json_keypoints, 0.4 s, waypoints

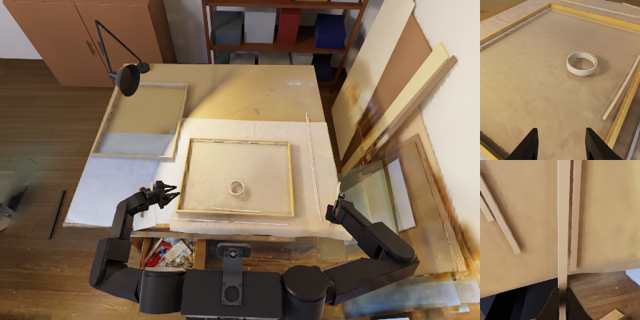R 369 -456 64, -2 0 -100, -31 -95 1, 4. L 448 282 186, 51 -79 -35, -84 -54 0, 33. Camera -96 -19 1330, 53 1 -85, 3 -100 1
{"right": {"points": [371.6, -455.9, 183.9, 373.1, -444.4, 63.9, 365.4, -467.6, 64.0]}, "left": {"points": [387.4, 377.0, 227.4, 426.0, 267.9, 186.1, 470.5, 296.5, 185.9]}}

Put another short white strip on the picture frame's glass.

{"right": {"points": [397.4, -305.9, 190.0, 403.1, -283.1, 71.9, 398.7, -302.5, 69.7]}, "left": {"points": [387.5, 376.9, 227.2, 425.4, 267.3, 186.0, 471.3, 296.8, 185.8]}}
